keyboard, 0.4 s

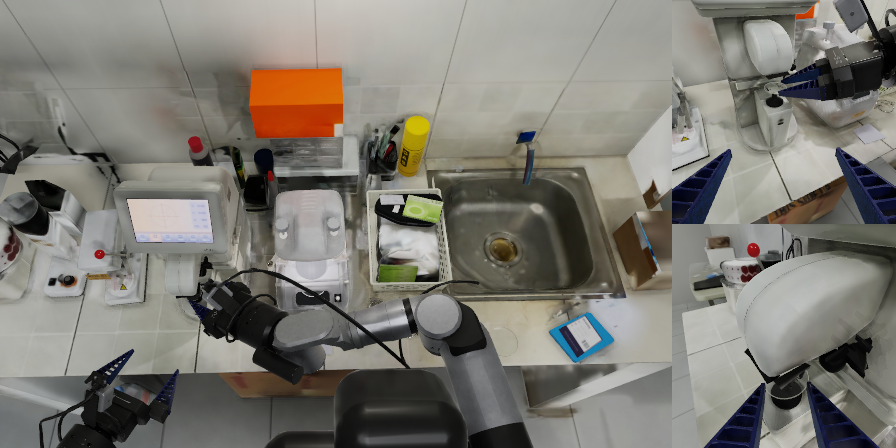R -292 1006 375, -84 28 47, 49 0 87, 41. L -357 987 223, 38 25 89, 92 -2 -38, 103. Camera 1196, 0 88 48, 100 -1 0

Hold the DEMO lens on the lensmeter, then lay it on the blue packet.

R> x1
